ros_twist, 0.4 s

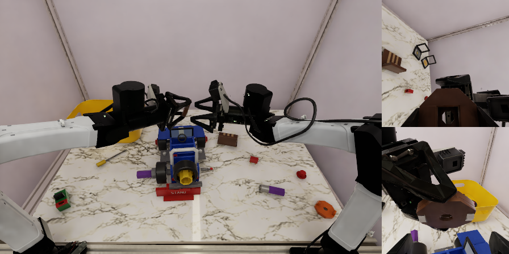R 339 -22 287, 18 98 -3, 98 -18 4, 76. L 337 19 302, 60 -78 -18, -11 -30 95, 58. Camera -161 -1 647, 76 0 -65, 0 -100 1

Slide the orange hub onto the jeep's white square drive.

right_twist: {linear: {x: -0.008, y: -0.041, z: 0.004}, angular: {x: -0.01, y: 0.00, z: 0.01}}
right_gripper: {position: 0.077}
left_twist: {linear: {x: 0.000, y: 0.000, z: 0.001}, angular: {x: 0.00, y: 0.00, z: 0.00}}
left_gripper: {position: 0.018}
